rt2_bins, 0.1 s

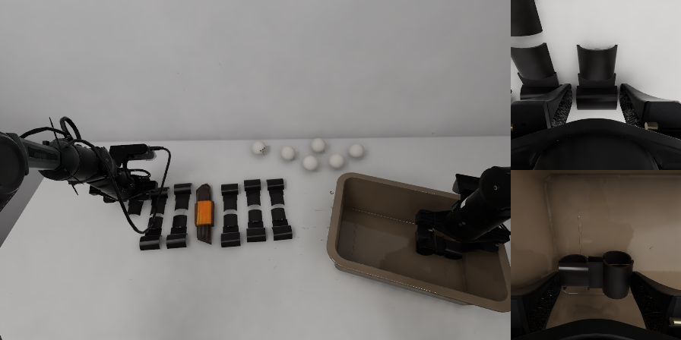R 294 -340 48, 15 -7 -99, 30 95 -2, 79. L 442 335 13, 38 2 -93, -7 100 0, 51. Camera 17 31 586, 66 1 -75, 0 -100 -2

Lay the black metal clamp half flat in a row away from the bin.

0 127 130 141 128 128 129 76 123 126 134 127 130 127 124
